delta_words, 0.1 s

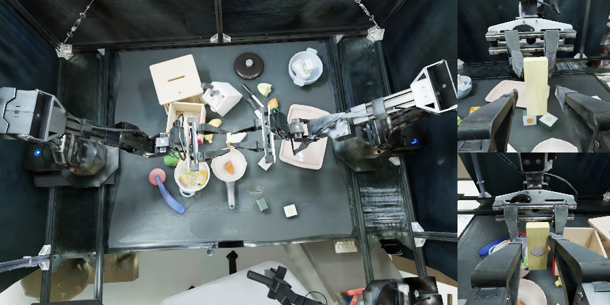R 9 754 216, -99 9 -7, -7 -1 100, 23. L -12 780 214, 100 -4 6, 6 1 -100, 44. Camera 981, -1 97 23, 100 1 0

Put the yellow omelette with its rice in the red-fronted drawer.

R close 23 L right 0 tipaway 0 close 5
